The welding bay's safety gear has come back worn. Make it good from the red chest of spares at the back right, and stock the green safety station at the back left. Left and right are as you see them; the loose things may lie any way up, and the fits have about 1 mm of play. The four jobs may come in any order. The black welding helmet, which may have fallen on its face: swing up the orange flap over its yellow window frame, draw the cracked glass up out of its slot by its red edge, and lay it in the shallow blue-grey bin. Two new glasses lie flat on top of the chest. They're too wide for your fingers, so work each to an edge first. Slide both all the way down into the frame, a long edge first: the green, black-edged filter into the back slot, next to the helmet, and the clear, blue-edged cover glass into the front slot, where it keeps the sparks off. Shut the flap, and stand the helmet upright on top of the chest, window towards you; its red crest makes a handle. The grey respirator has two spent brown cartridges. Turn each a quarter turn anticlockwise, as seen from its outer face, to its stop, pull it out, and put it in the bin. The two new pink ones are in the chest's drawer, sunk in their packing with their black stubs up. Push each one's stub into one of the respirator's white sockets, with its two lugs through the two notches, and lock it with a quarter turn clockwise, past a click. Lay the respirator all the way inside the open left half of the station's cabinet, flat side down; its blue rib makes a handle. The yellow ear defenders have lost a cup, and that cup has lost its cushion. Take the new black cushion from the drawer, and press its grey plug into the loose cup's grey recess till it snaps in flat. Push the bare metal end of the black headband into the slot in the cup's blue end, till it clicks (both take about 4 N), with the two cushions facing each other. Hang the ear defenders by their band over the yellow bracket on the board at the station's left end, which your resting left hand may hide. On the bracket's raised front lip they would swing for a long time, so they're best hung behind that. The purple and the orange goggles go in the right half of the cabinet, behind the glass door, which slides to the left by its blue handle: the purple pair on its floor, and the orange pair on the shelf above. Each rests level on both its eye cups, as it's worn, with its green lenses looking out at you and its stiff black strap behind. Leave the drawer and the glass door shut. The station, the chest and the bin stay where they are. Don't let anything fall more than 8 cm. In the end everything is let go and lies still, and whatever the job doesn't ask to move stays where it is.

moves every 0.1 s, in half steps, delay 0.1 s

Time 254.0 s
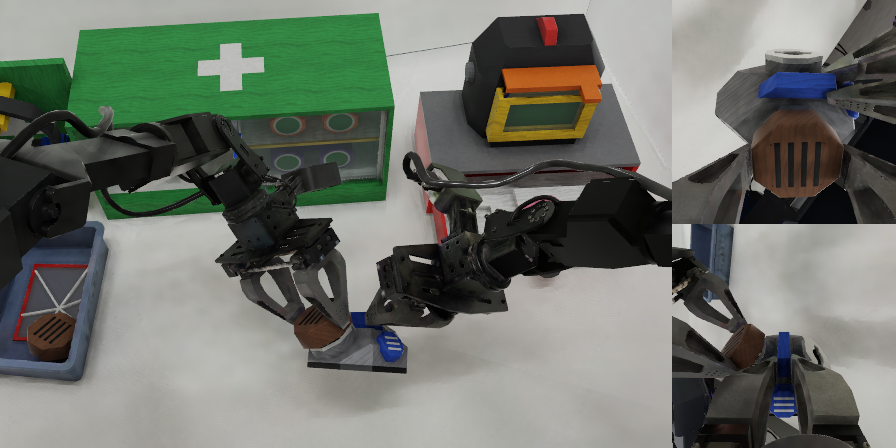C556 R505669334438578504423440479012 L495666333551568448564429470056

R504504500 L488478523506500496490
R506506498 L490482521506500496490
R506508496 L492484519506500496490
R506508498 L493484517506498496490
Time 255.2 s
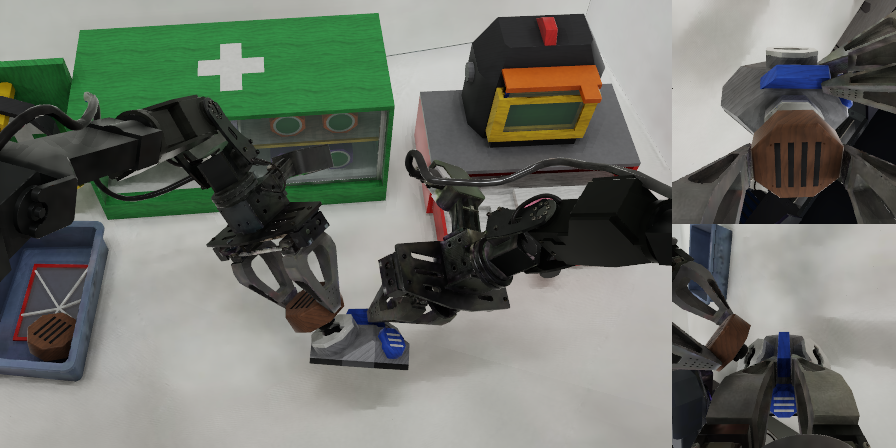C556 R506669335439579504422441479012 L494663335552569450563429468056

L479484514504504500490
L456470529506506502490
R500502502521510494490 L407488535522516506490
R502506504541520485490 L373516532533524511490
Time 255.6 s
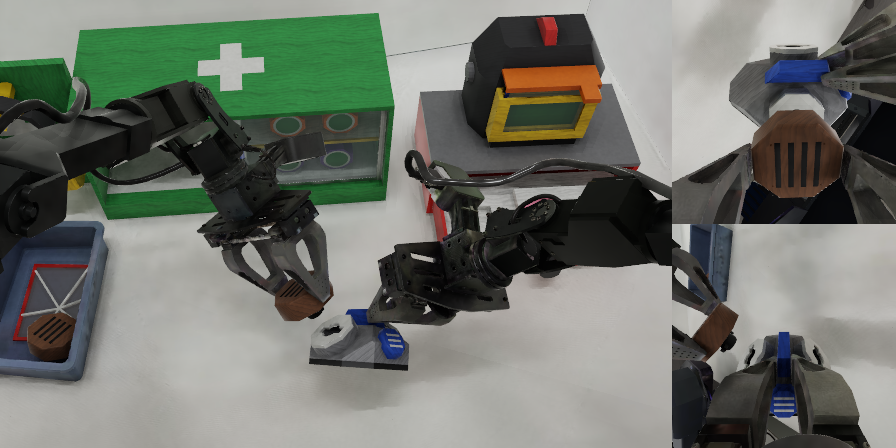C556 R506670335440580507421442479012 L487660339549572451561432460056

R500504506558524482490 L353532529537530515490
R499500510562524483490 L350540520533534517490
R505508512564526483490 L350542516527538518490
R503510518572522484490 L350542516525540520490
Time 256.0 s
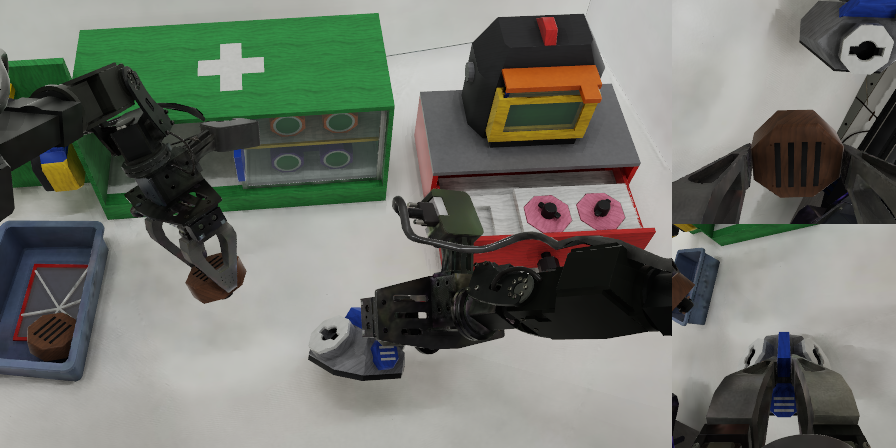C556 R507673336454578542411459478012 L462665346534586461554449433056

R497520516578512478490 L351542512518544522490
R501532512576510474490 L348540514516546521490
R503540512580506474490 L348544514508548521490
R499540512586502477490 L348544518504550520490
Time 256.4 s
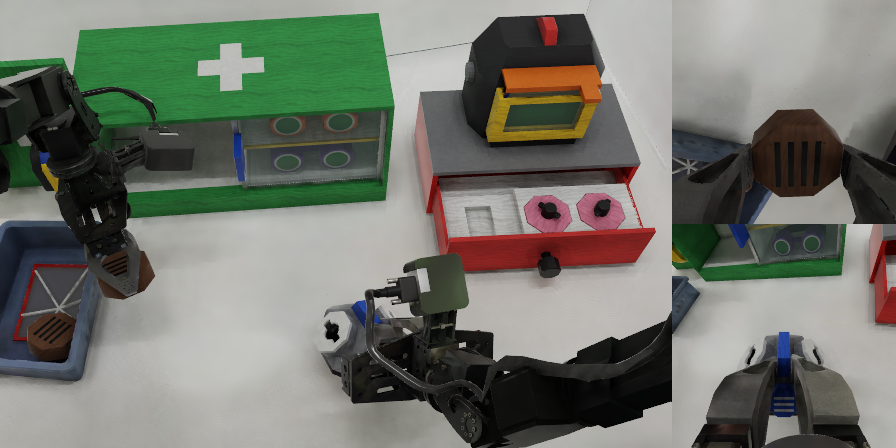C556 R508681338469558576405486471012 L436671349513593467535464413056

R491540511571498486490 L348544518500552520490
R489544507555496492490 L350544518496552520490
R492546505530498498490 L370552518495548518490
R496546504514498501490 L389562513493542515490
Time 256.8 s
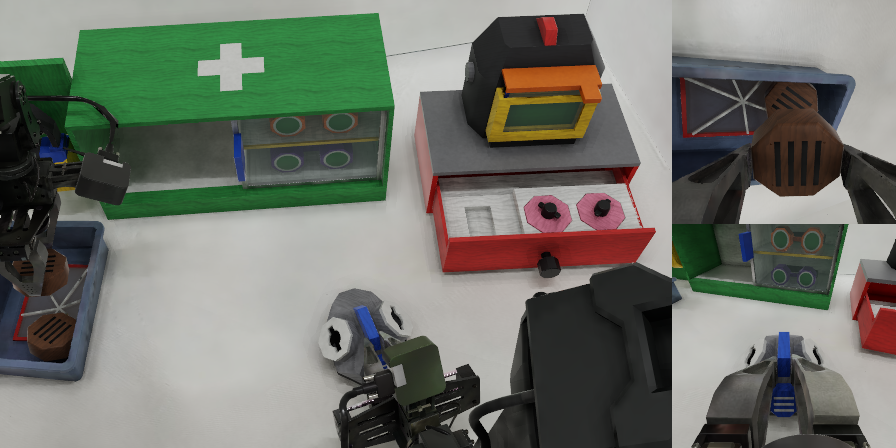C556 R507690340472532591405505469012 L411677353492594467508468406056

R494526504506498504490 L431580507493526509490
R494506502504498504490 L462592503496510506490
R494502502 L484590499
R494502500 L492582495
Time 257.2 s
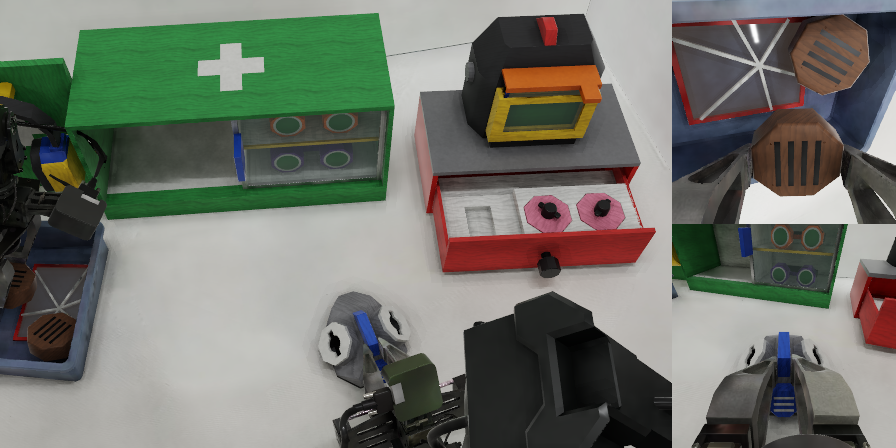C556 R507693341472529591405504469012 L403690355484593467498466406056

R494500500 L494554494
R496500500 L494528494
R496502500500498502514 L496514494
R496502500500498500511 L496510494
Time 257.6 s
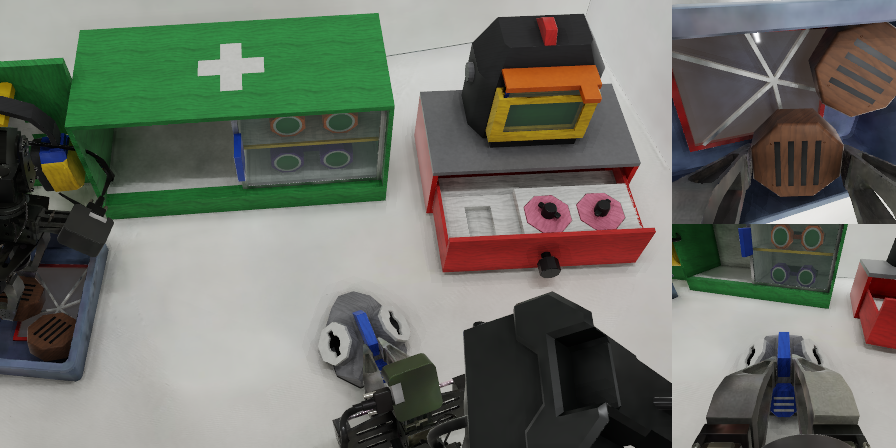C556 R507693340471529591405504469013 L403696355484593467498466406056

R496500500500500500508 L497510492
L497508492
L496506494
L498504494
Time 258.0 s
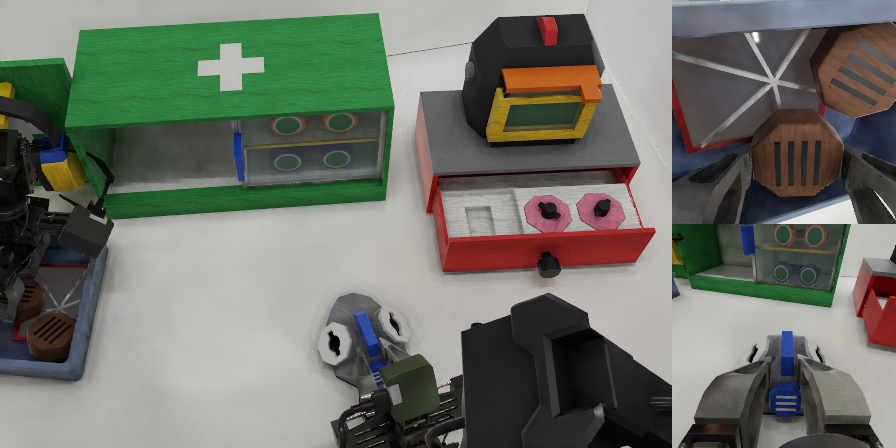C556 R506694340471529591405504468022 L402697355484593466499466406056

L498504496498500500515
L500502496498500500515
L500500498500500500512
hold
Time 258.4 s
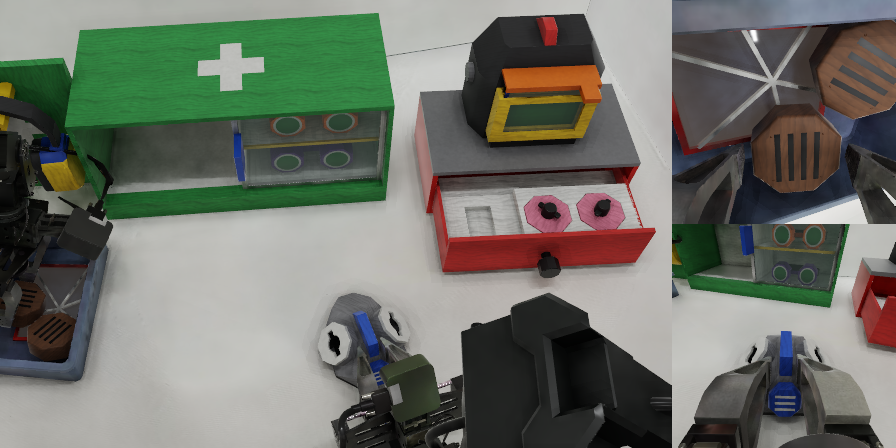C556 R507694340471529591405504469022 L402697355484593466499465406068

hold
hold
hold
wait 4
R503478492 L509466511
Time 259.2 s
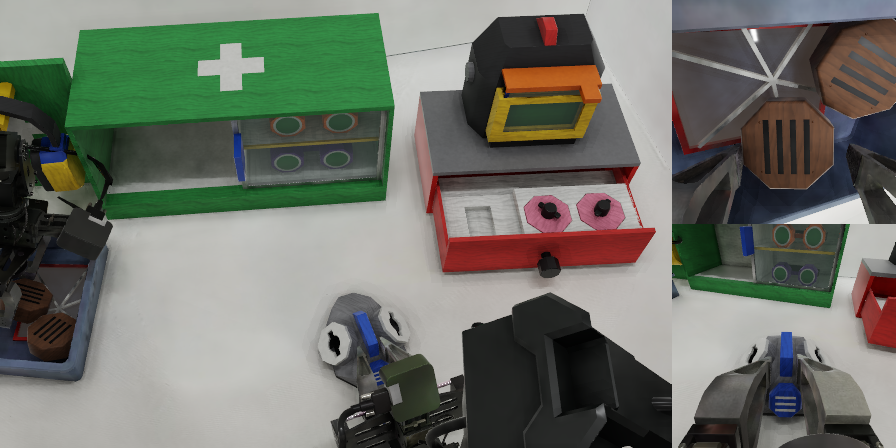C556 R506694340471529591405504469022 L402697355484593466499466406068

R505458484 L516432523
R520442475487502515500 L542398521507494483500
R536436471474506528500 L565378515515488465500
R548438496458514547500 L596388498522480444500
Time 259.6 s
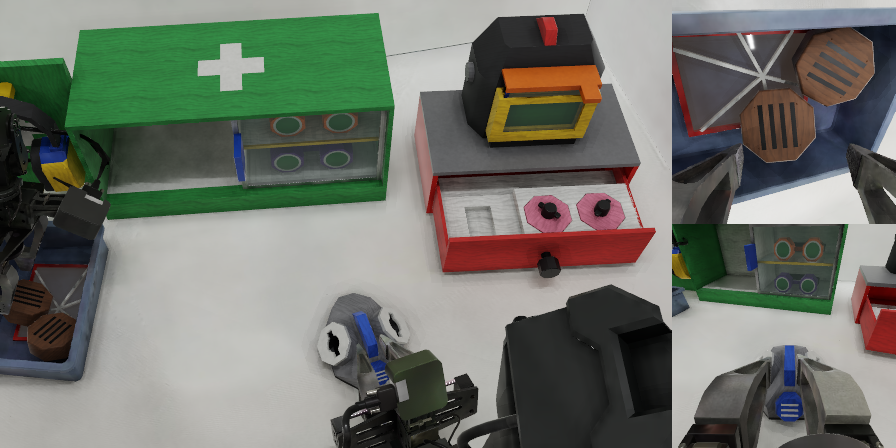C556 R507683337469532590405493470022 L408684356494594467500467406068

R553442518447520560500 L616406479526474428500
R561456539443530566500 L636428475525474418500
R565468545441534566500 L650440482525478416500
R567488545443538562505 L657448488523480418500
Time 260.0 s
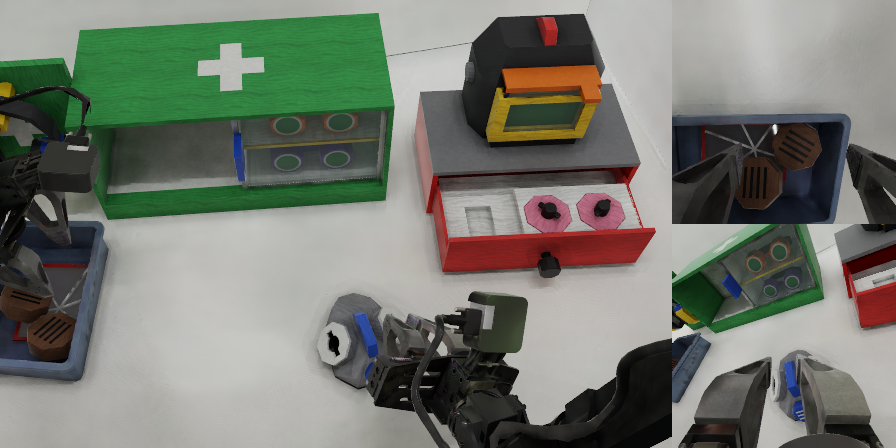C556 R515672341465547581416447495022 L429670352541590483501481402068

R570500548443542560505 L657448490523480418500
R572508550443546556505 L657446488518478419500
R574510550446548554500 L655444488516478421500
R576510552446552550500 L657444488516480425500
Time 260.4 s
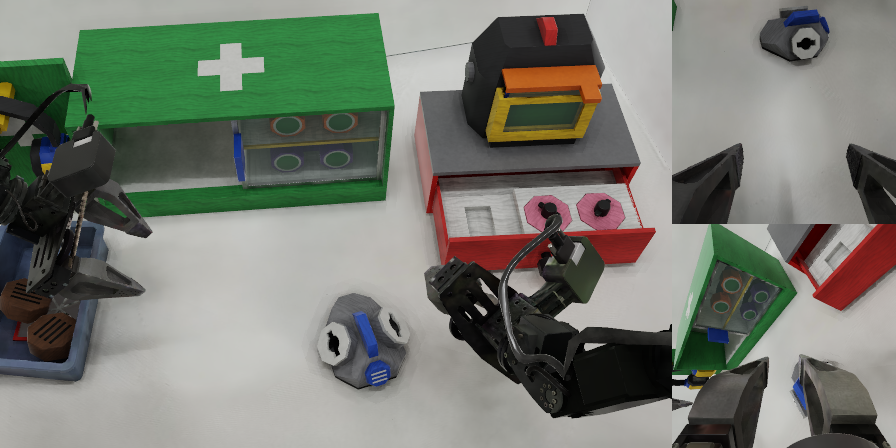C556 R526668352466559573449423538028 L455662349579561500507491401068

R578510554448556548500 L658446484516482427500
R582508561446560546500 L656446484515486435500
R579504566448562544500 L654446484513486441500
R590502579442572546506 L649466494508486448500
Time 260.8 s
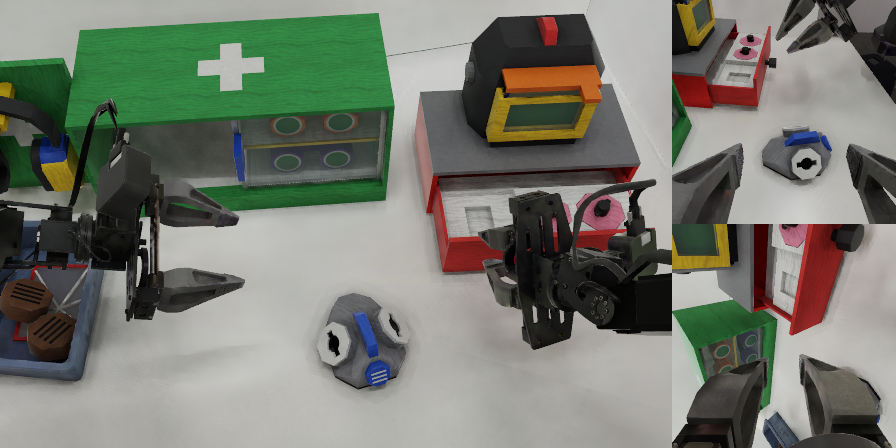C556 R542669364470571563495433574028 L482652347596526513514498401068

R601502588434578551506 L644484501508484452500
R588510577438568543505 L616502509505484466500
R570518560445554538500 L587510511502484476500
R553546546442542528500 L545510510499490488500
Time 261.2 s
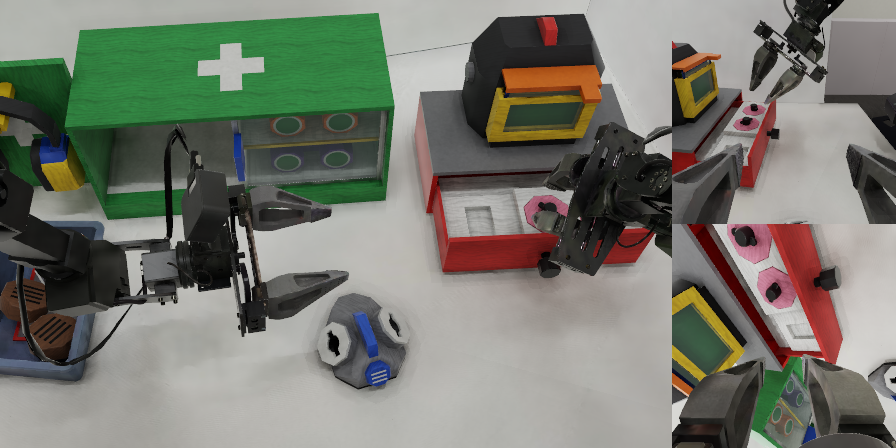C556 R559669377473584548544467583034 L503650348597504522522500403068

R553568544436542521500 L520508504498496494500
R547568536445534512500 L506504500
R536558525455522507500 L504504498
R519536514474510502500 L504504498
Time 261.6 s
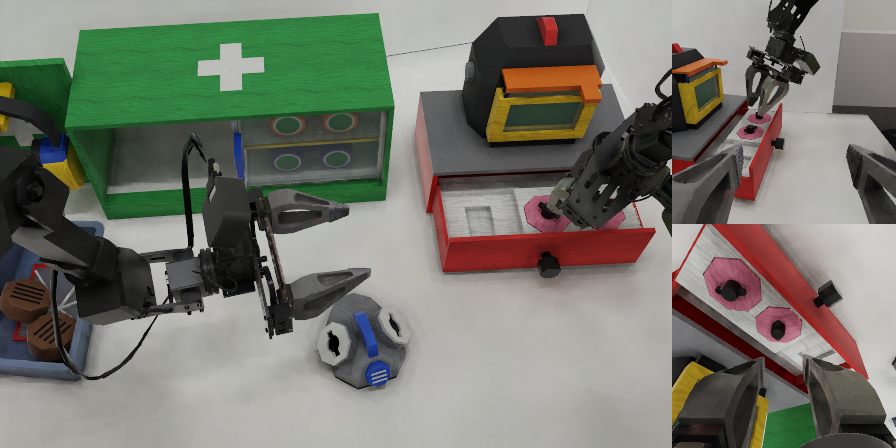C556 R567679384472593526564498577034 L504650349597502524524499403068

R512520505486504501500 L504504496
R506510500 L504502498
R504508500 L504500498
R506508500 L504500498
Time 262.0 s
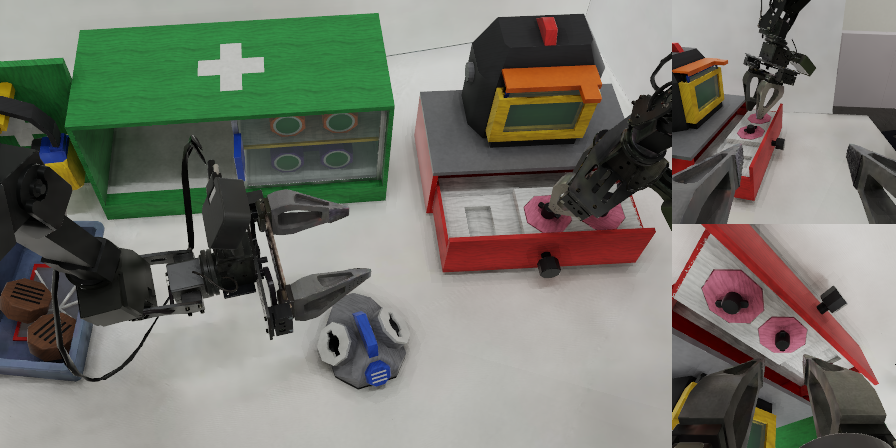C556 R567681384472593522565501576034 L505651349597501524524498403068

R506510498
R506506500
R502504500
hold
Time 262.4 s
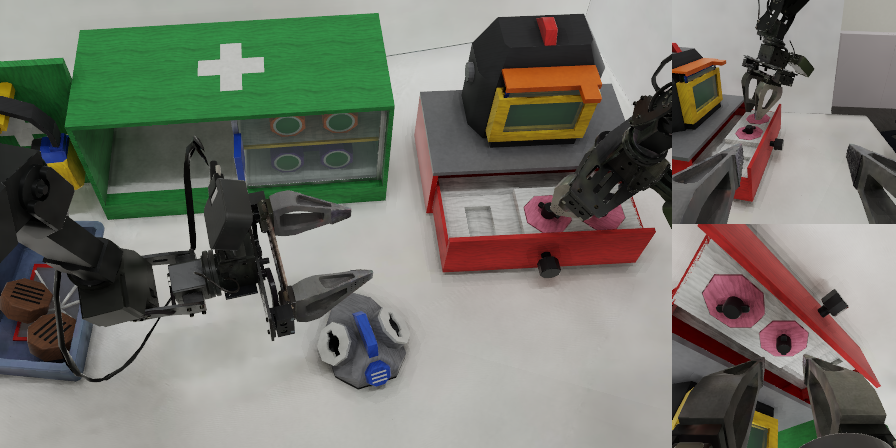C556 R568682384472594521565503576034 L505651348597501524524498403068

hold
hold
R494514502
R492524505
R489526507
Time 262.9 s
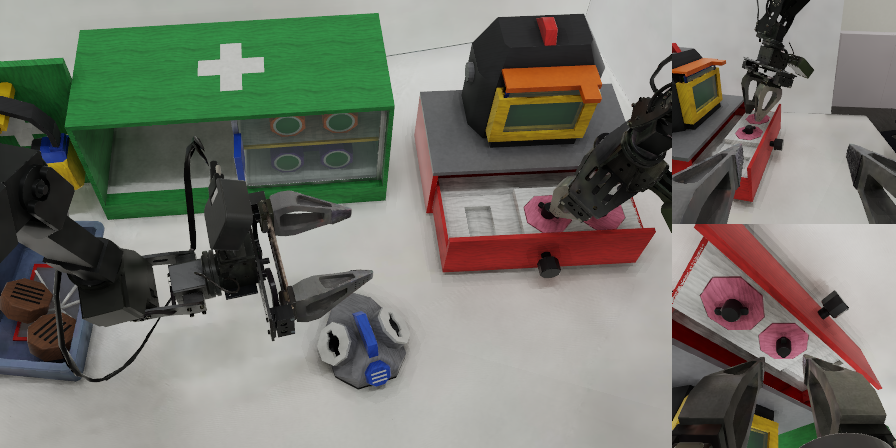C556 R568684384472594520566504575034 L505651348597501524524498403068

R490520505
R488516505
R488516503
R490516503
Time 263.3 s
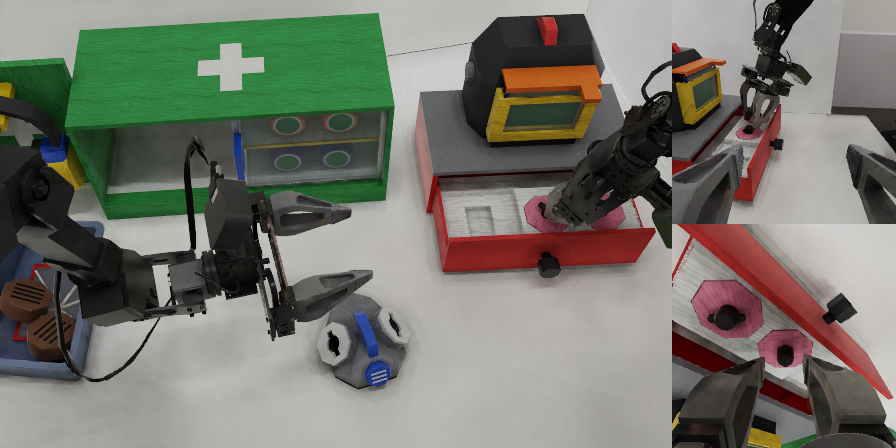C556 R567688385472594520566504575034 L505651348597501524524498403068

R490514503
R490514503
R490510505
R492508501
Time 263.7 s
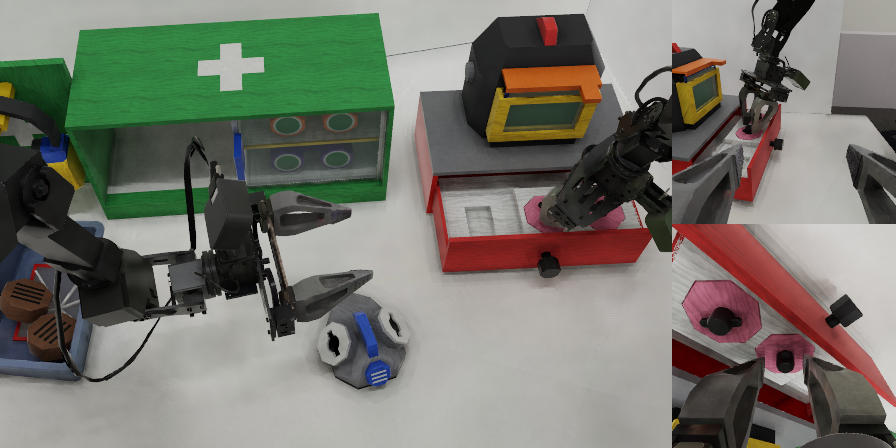C556 R567690386472594520566504575034 L505651348597501524524498403068

R492502501
R492500499
R492498499
R492498499
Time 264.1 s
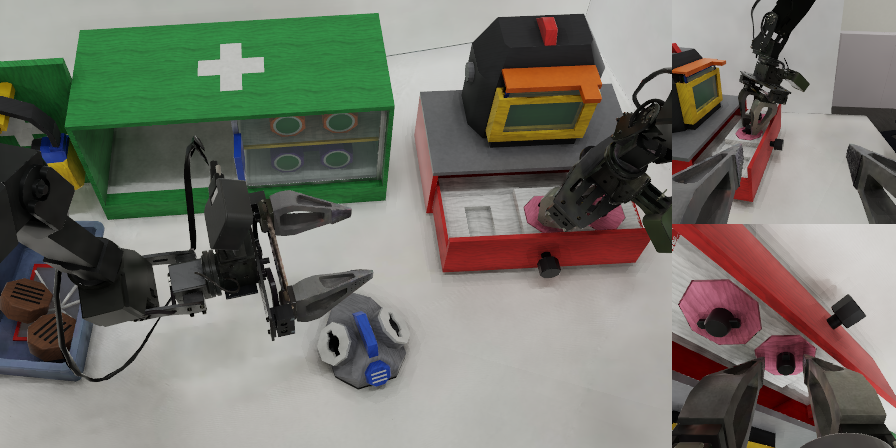C556 R566691386472594520566504575034 L505651348597501524524498403068

R494498500
R498498500502498500466
R500500500502500500466
R500500498500500500479
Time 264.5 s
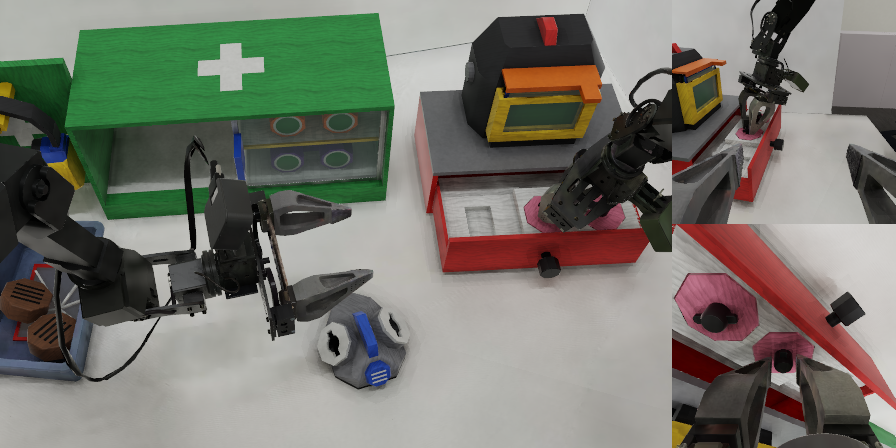C556 R566690386472594521565503576017 L505651348597501524524498403068

R500500498500500500484
R500500498500500500484
R500500496500500500484
hold
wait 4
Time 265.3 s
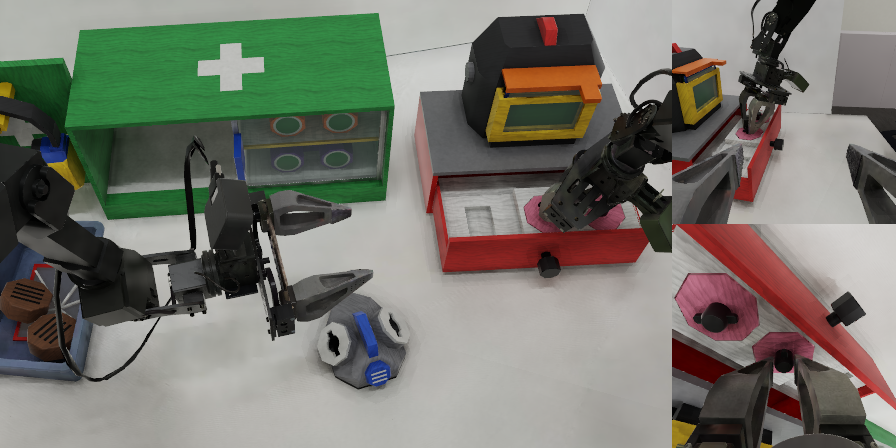C556 R566690386472594521565503576017 L505651348597501524524498403068

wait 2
R500484500 L516502503
R500470502 L533500509
R500448502 L543502509500498500500
R498434504 L541502509
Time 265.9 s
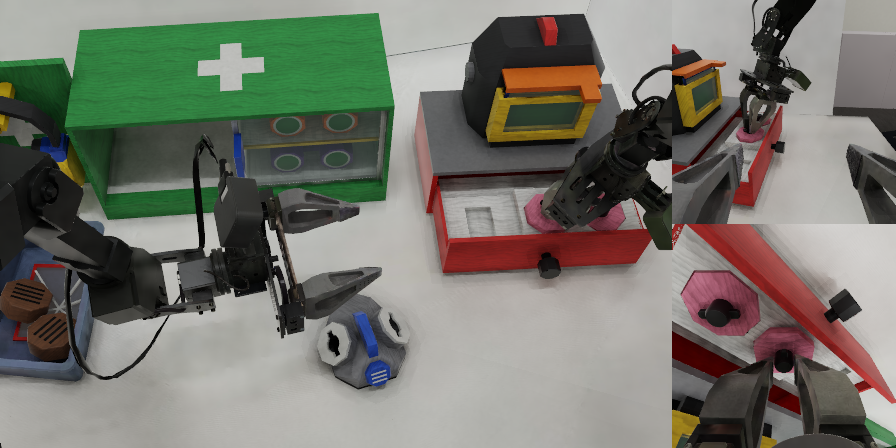C556 R566687385472594521565503576018 L509651349597501524524499403068

R490422499497504508490 L525500508
R482414499495508516490 L511500507
R451412480483516541490 L502502506
R427414462471526564490 L500502504
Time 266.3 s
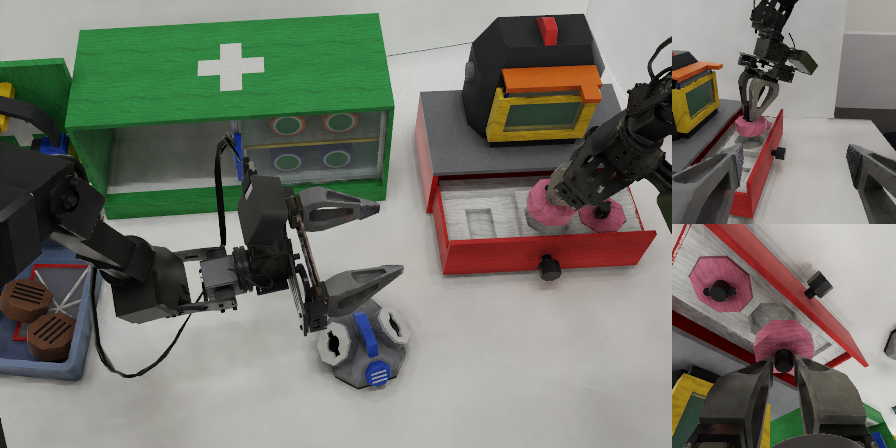C556 R561674381463592516567514573018 L512651350597501525525499403068

R415420453464530579490
R414426449461528585490
R418438449457526587490
R422446452453524587490
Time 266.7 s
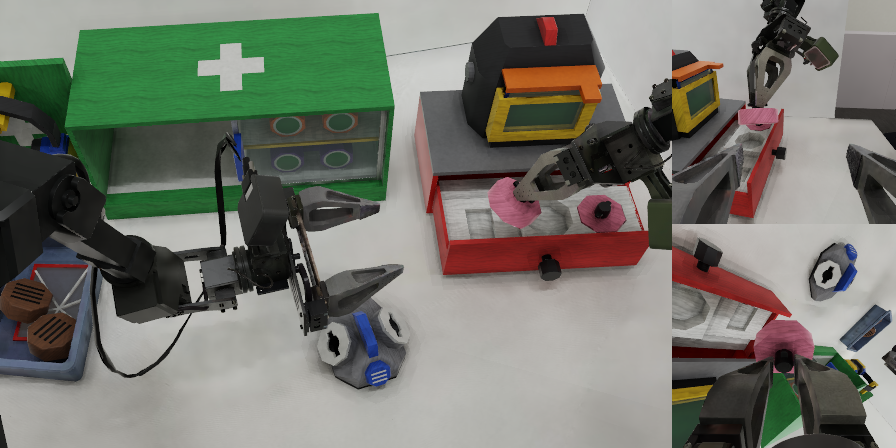C556 R546662371426566506558561554018 L512651350597501525525499403068

R426462452447524584490
R427470454443524582490
R431478454442524578490
R433482457442524574490
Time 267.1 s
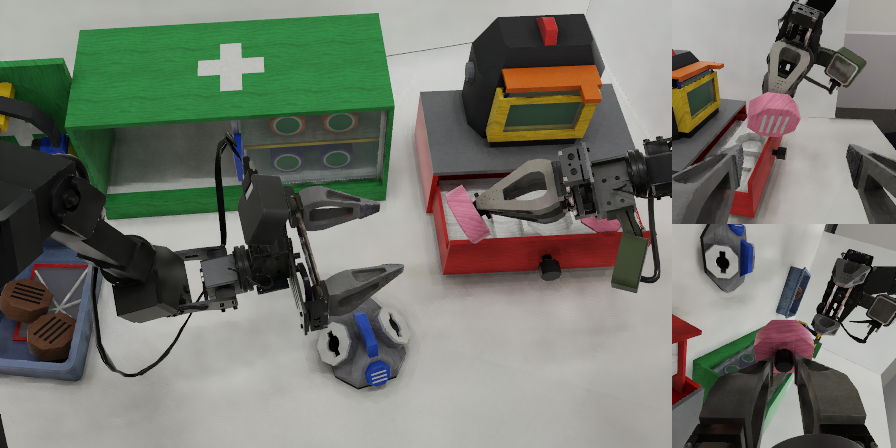C556 R532656361403524502524594524017 L512651350597501525525499403068

R443486463453520559490
R454490472462516545490
R477496486478510526490
R492500495487504513490
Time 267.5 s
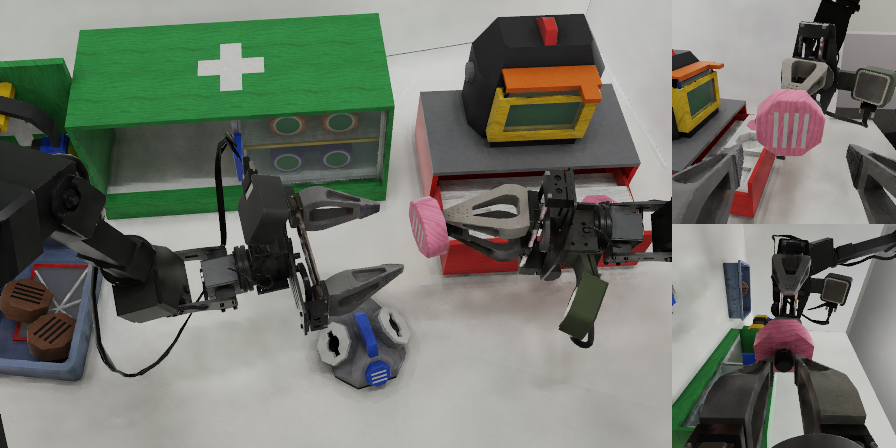C556 R522653355400497508497600503017 L512651350597501525525499403068

R500504500492502503490
R502504500494502502490
R502504500494502502490
R502504502494502502490
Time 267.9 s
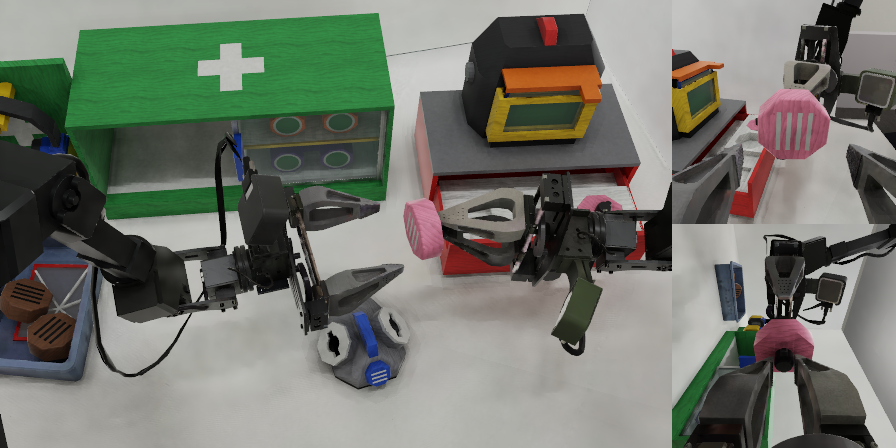C556 R522653355400496509496600502018 L512651350597501525525499403068

R500504500494500502490
hold
hold
hold
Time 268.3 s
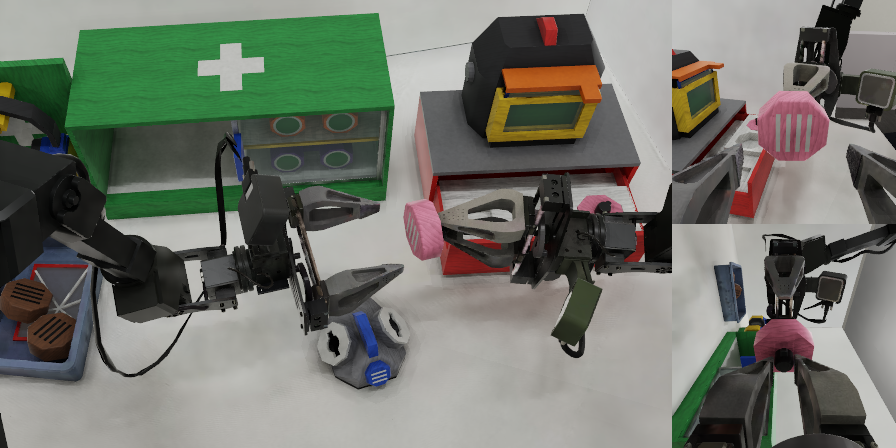C556 R522653355401496509496600500018 L512651350597501525525499403068

hold
L516498503
L529500508
L536502507498500502500
L530500504
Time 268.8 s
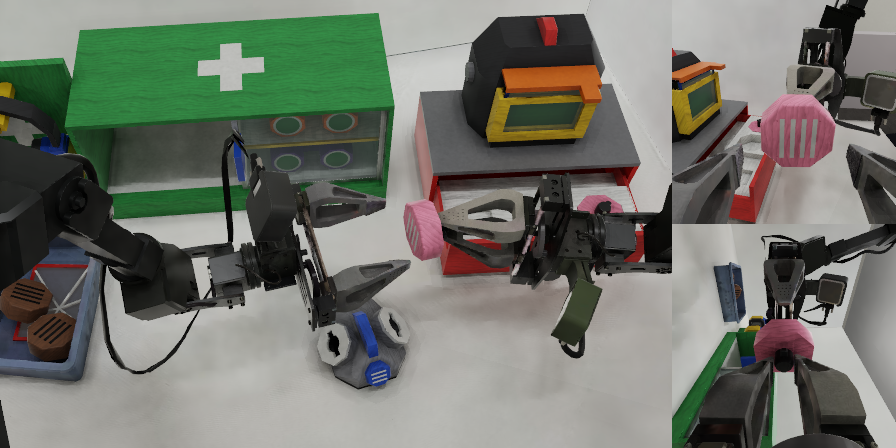C556 R522653355401495509495600500018 L516651351597502525525498403068

L524500506
L519500508
L520500504
L516500503
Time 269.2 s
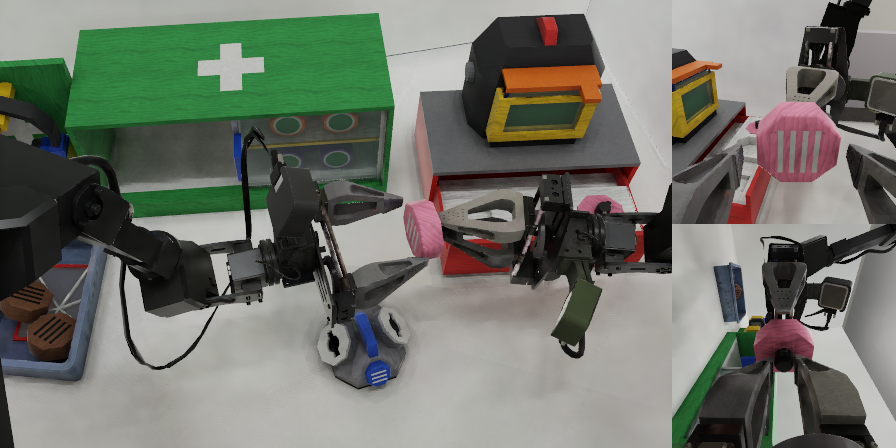C556 R522653355401495509495600499018 L519651352597502526526498403068

L516498503
L516498501
L514498503
L510498501
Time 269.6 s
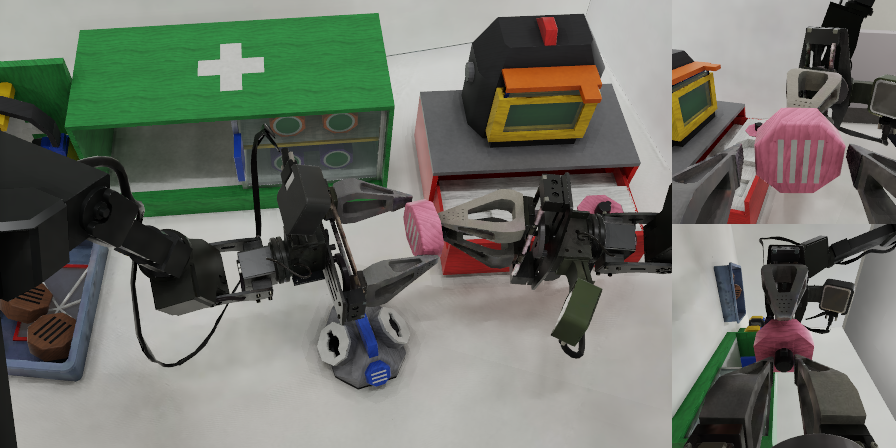C556 R522653355401495509495600499018 L521651353597503526526498403068

L506500500
hold
hold
L504496498
